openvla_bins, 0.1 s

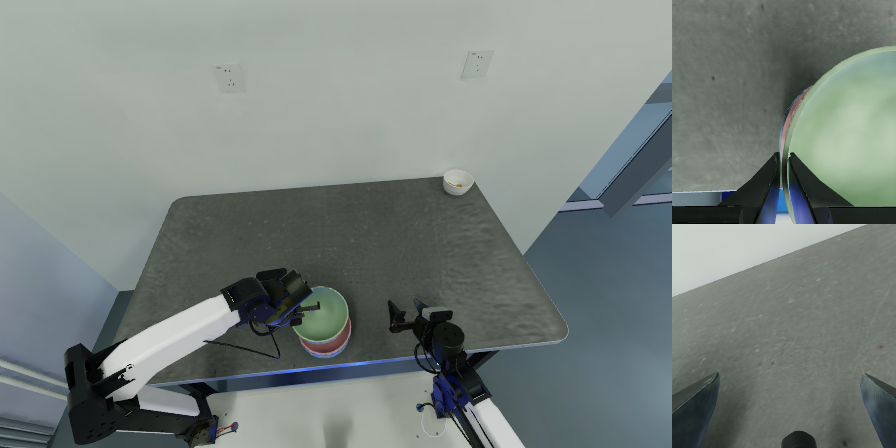R 188 220 796, -36 -48 80, 89 7 45, 85. L -114 230 716, 9 36 93, 99 -16 -3, 6. Camera 864, -2 -67 -75

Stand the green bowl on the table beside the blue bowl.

128 128 128 128 128 128 255 127 128 128 128 128 128 0
